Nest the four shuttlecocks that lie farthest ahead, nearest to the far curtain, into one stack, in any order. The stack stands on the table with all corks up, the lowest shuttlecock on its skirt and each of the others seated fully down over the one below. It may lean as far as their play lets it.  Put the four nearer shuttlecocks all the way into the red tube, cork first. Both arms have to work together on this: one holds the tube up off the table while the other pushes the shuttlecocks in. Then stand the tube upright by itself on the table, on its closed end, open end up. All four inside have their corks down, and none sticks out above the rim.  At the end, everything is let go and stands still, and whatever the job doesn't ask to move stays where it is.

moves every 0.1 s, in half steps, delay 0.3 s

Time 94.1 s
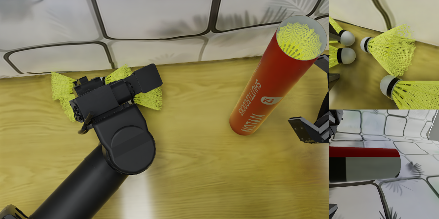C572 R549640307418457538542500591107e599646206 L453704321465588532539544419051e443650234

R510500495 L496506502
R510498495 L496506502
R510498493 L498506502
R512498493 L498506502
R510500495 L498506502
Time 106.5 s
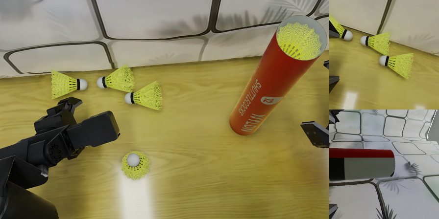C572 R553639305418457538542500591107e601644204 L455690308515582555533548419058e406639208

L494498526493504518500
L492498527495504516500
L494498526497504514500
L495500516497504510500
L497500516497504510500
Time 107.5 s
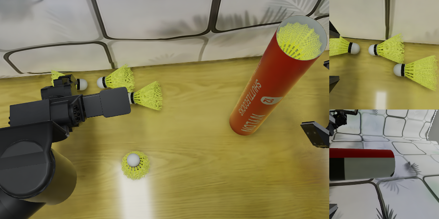C572 R553639305418457538542500591107e601644204 L450691318496589546515546413058e408637227

L499498510498502506500
L499498510500502506500
L499500508498502506500
L499502510496502506500
L497500512499502508500
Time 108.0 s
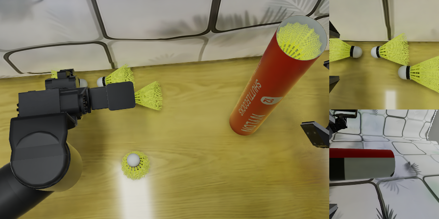C572 R553639305418457538542500591107e601644204 L449691321490589544510545411058e409636232

L497500512499502508500
L499502510499502508500
L499500512499502508500
L499502510496504506500
L499500510498504506500
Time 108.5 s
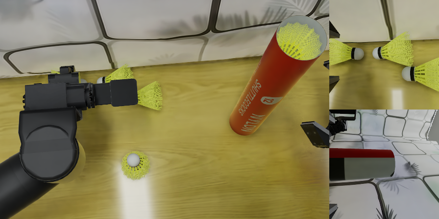C572 R553639305418457538542500591107e601644204 L448692323484589542506543410058e411635236

L499500508498502506500
L502500504
hold
hold
hold
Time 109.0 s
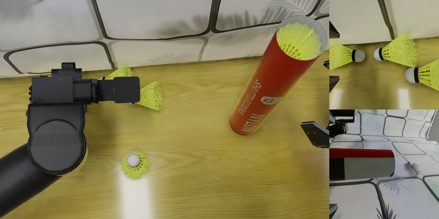C572 R553639305418457538542500591107e601644204 L448692324481589540502542409058e412634238

L499508508500504500493
L495520512500506500493
L493524512500506500494
L495522508500506500500
L495520508
L495518508
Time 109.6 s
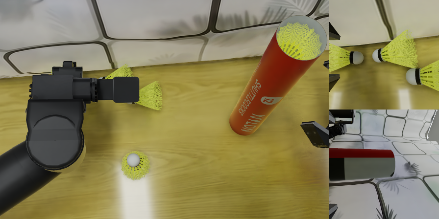C572 R553639305418457538542500591107e601644204 L447694326482589541499542409052e412634238

L496516506
L498514506
L498514506
L498514504
L498510504
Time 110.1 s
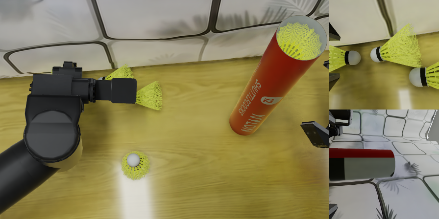C572 R553639305418457538542500591107e601644204 L446699328482589542497542409051e413635238

L498510502
L500508504
L500510504
L500510504
L498510504
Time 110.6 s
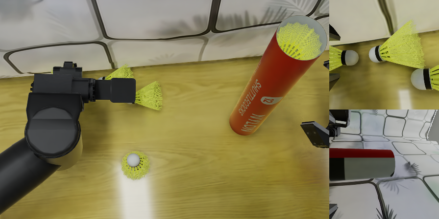C572 R553639305418457538542500591107e601644204 L446701330482589542497542409051e414636238

L498510504
L498510504
L500510502
L500510502
L500510504
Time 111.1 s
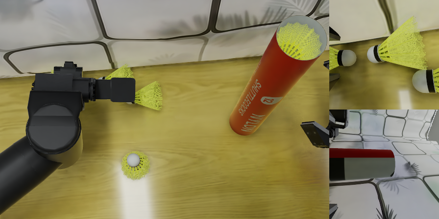C572 R553639305418457538542500591107e601644204 L445704331482589542497542409051e415636239

L498506502
L500502502
hold
hold
hold
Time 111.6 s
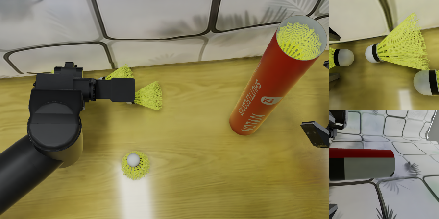C572 R553639305418457538542500591107e601644204 L445706331482589542497542409051e416637239

hold
L500500500500500500482
L500500500500500500482
L500500500500500500487
L500500500500500500495
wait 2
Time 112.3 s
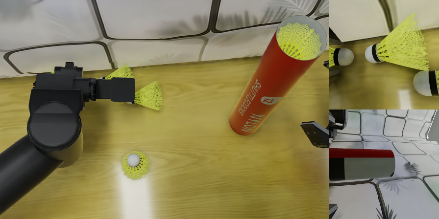C572 R553639305418457538542500591107e601644204 L445706331482589542497542409037e415637239

L500500500500500500506
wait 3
L504492496501500492500
L508482494501500482500
L509476487502498472500
L515472487504496466500
L521472479504496464500
L525472476504496462500
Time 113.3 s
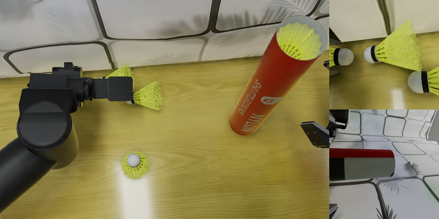C572 R553639305418457538542500591107e601644204 L447704331491590542501542409037e413636236

L526472472504496462500
L528472470504496462500
L524478474502498470500
L517484479501498478500
L515486481503498482500
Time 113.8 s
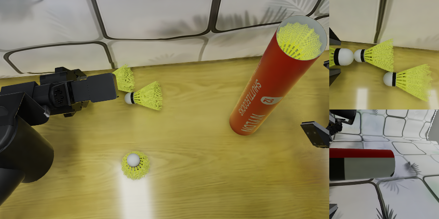C572 R553639305418457538542500591107e601644204 L454697325520587545518542411036e408637226

L515486481503498482500
L515488479501498482500
L515486481501498482500
L517488479501498482500
L517488479503498484500
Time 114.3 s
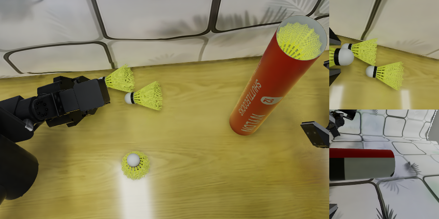C572 R553639305418457538542500591107e601644204 L460693320537580547528538412036e406638217

L511492485501500490500
L511492483501500488500
L513488481501500484500
L515490477501498484500
L515488479503498484500
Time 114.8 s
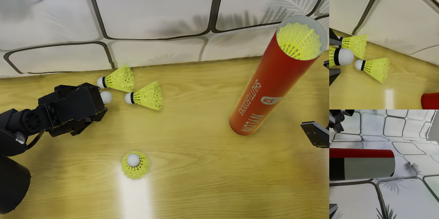C572 R553639305418457538542500591107e601644204 L464689316548573549535535413036e406639210

L513490481501500488500
L513492481501500488500
L517486481503500484500
L519488477501498482500
L517488477501498484500
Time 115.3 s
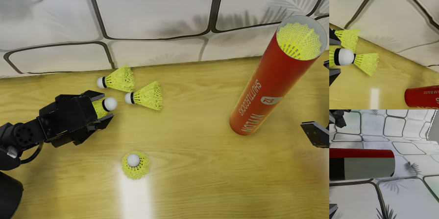C572 R553639305418457538542500591107e601644204 L467687311556566550540531414036e406639205

L515490481501500488500
L513492481501500486500
L517488479503500484500
L515492477503500484500
L514492475501498482500
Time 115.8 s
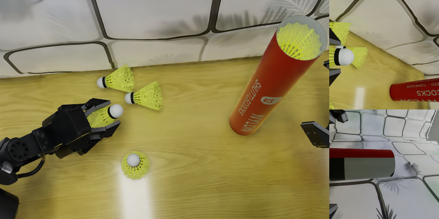C572 R553639305418457538542500591107e601644204 L472684307565556551544527414036e407640198

L509494481499498486500
L511494481501500486500
L513490479503500484500
L514494475501500482500
L512494475501500482500
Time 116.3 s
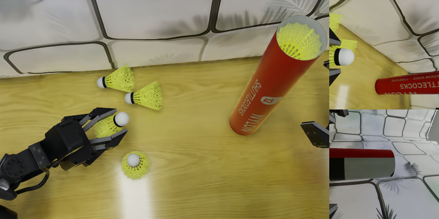C572 R553639305418457538542500591107e601644204 L476680301573544553548522415036e409640192

L507498484501498490500
L507498484501500490500
L509492483501500486500
L507496482501500484500
L507496484501500486500
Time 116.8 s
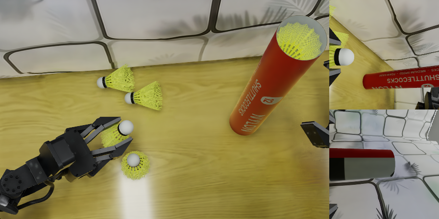C572 R553639305418457538542500591107e601644204 L479679297577534554551517416036e411641188

L507498484499500488500
L505498488500500492500e515506487
L505500490501500490500e517508489
L503498490501500488500
L503500488501500490500
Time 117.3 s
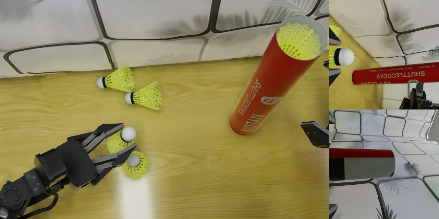C572 R553639305418457538542500591107e601644204 L481677293581523554553512416036e413641184

L505498488501500490500
L505498490499500490500
L505500490499502490500
L507500488501502490500
L505502492500500494500
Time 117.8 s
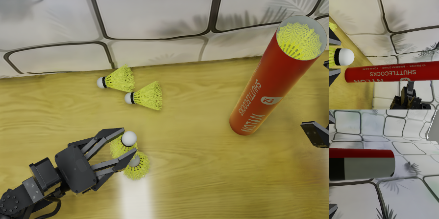C572 R553639305418457538542500591107e601644204 L481676291582515555554509416036e417643182

L505500492500500492500
L505498490501500488500
L505502488501502486500
L505504488501502486500
L503502492501500486500
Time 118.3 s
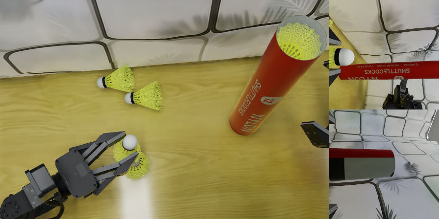C572 R553639305418457538542500591107e601644204 L482675289583506555555505416036e419644182

L506500494501500490500
L504500496
hold
hold
hold
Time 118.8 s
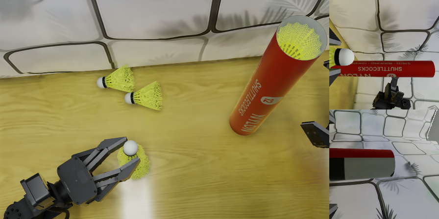C572 R553639305418457538542500591107e601644204 L483675287584498555555501416036e423645181

L502512500
L502524500
L502530500
L500528500
L500518500
L502516500
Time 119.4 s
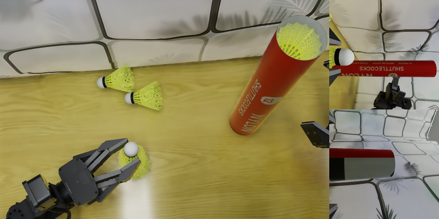C572 R553639305418457538542500591107e601644204 L483678287584497554554500416036e424647183

L502518500
L502522500
L502520500
L502516500
L502514500
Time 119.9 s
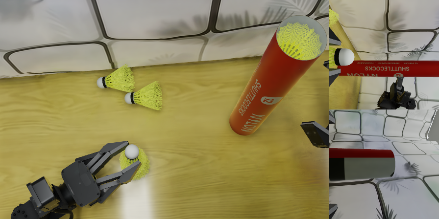C572 R553639305418457538542500591107e601644204 L483683287584497554554500416036e426648184

L502512500
L502512500
L502510500
L502510500
L502510500
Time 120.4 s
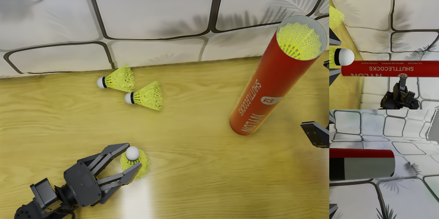C572 R553639305418457538542500591107e601644204 L483686287584497554555500416036e428649186

L502512500
L502512500
L502510500
L502510500
L502510500
